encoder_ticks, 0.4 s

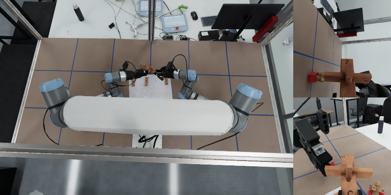R joints 37 -67 106 -27 108 23, 455 -59 325, 30 80 -51, 91 -40 -8, 27. L joints -34 -117 -95 -178 -102 -105, 440 26 337, 27 -93 -25, -2 -26 96, 41. Camera -181 -4 1635, 30 1 -95, 3 -100 -1
2471,1289,3257,1736,3272,2313,27,1665,712,965,24,890,852,41

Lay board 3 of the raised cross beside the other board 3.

2471,1289,3257,1735,3270,2313,0,1658,741,938,19,884,848,41
